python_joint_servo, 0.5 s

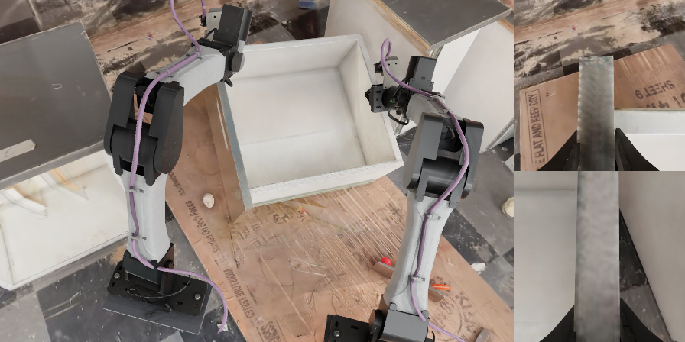R joints 0 143 109 -11 -26 -16, 624 -149 195, 63 44 -64, 50 -86 -11, 18. L joints -6 113 88 -19 -32 -19, 535 260 330, 67 46 -58, 50 -86 -11, 18. Camera -153 -20 991, 50 12 -86, 24 -97 0
right.servo_j([0.008, 2.492, 1.899, -0.198, -0.449, -0.273])
right.gripper.move(0.018)
left.servo_j([-0.110, 1.973, 1.538, -0.323, -0.560, -0.329])
left.gripper.move(0.018)

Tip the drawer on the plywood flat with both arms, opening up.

right.servo_j([0.054, 2.662, 2.292, -0.462, -0.384, -0.331])
right.gripper.move(0.005)
left.servo_j([-0.022, 2.136, 1.742, -0.353, -0.454, -0.385])
left.gripper.move(0.000)
